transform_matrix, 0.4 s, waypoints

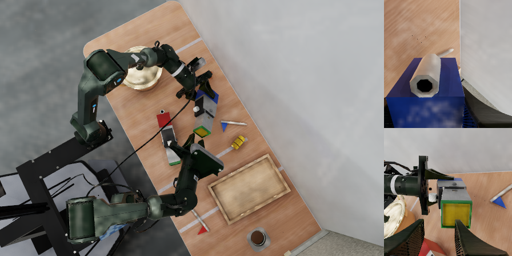R 299 -78 186, 56 67 -49, 42 -74 -53, 31. L 418 52 82, 34 -80 -49, 71 -12 70, 48. Camera 213 -201 1102, 10 18 -98, 87 -49 0
right matrix: 0.719 0.416 0.557 0.299 -0.094 -0.736 0.671 -0.078 0.689 -0.535 -0.490 0.186; gripper: 0.031
left matrix: 0.620 0.705 0.344 0.418 0.586 -0.124 -0.801 0.052 -0.522 0.698 -0.490 0.082; gripper: 0.048

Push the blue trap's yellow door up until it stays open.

right matrix: 0.721 0.407 0.562 0.299 -0.107 -0.735 0.670 -0.079 0.685 -0.543 -0.486 0.182; gripper: 0.030
left matrix: 0.620 0.716 0.321 0.414 0.565 -0.123 -0.816 0.048 -0.545 0.687 -0.481 0.078; gripper: 0.003
